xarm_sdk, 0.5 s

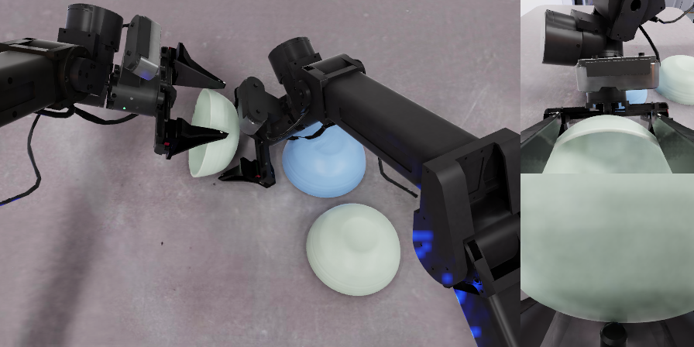R 444 82 13, -14 77 -63, 99 15 -3, 88. L 448 83 121, 12 -91 -40, -99 -12 0, 84. Camera 79 4 604, 49 3 -87, 5 -100 0
right.set_servo_cartesian([444.1, 82.5, 13.1, -177.4, -51.2, 96.7])
right.set_gripper_position(849)
left.set_servo_cartesian([448.4, 83.3, 121.0, -179.4, -66.4, -83.4])
left.set_gripper_position(806)

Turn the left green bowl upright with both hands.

right.set_servo_cartesian([447.1, 79.7, 13.5, -178.0, -51.3, 97.0])
right.set_gripper_position(850)
left.set_servo_cartesian([448.0, 85.0, 117.4, -181.4, -65.9, -81.1])
left.set_gripper_position(790)
